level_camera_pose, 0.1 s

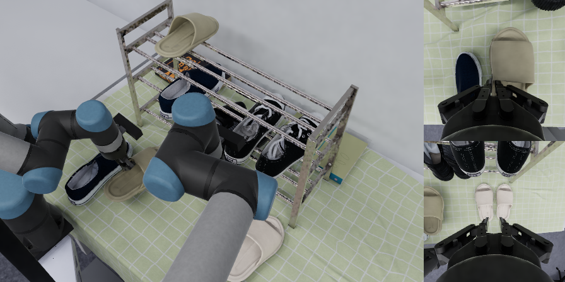R 11 804 496, 16 99 0, 77 -13 -62, 28. L -263 976 700, 7 98 19, 75 7 -65, 7. Camera 1065, 0 78 63, 100 0 0
R503701374516599500577487438028 L434744425507598519575507435007

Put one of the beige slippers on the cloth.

L430750428507598519575507435000
